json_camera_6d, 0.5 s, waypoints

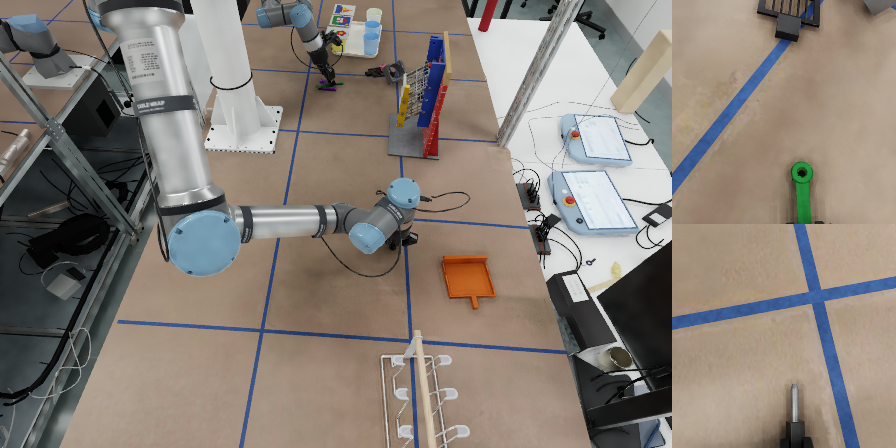R 175 63 1127, 6 44 90, 97 20 -16, 12. L -18 -616 1593, 38 53 76, 46 60 -65, 17. Camera 972, 1 -58 -82
{"right": {"position": [0.175, 0.063, 1.127], "rotation": [0.247, -0.878, 0.410, 0.967, 0.198, -0.158], "gripper": 0.012}, "left": {"position": [-0.018, -0.616, 1.593], "rotation": [0.802, -0.598, 0.015, 0.463, 0.605, -0.648], "gripper": 0.017}}

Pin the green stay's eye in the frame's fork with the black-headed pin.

{"right": {"position": [0.175, 0.039, 1.095], "rotation": [0.246, -0.878, 0.411, 0.968, 0.198, -0.157], "gripper": 0.000}, "left": {"position": [-0.018, -0.616, 1.591], "rotation": [0.802, -0.598, 0.015, 0.463, 0.604, -0.648], "gripper": 0.000}}
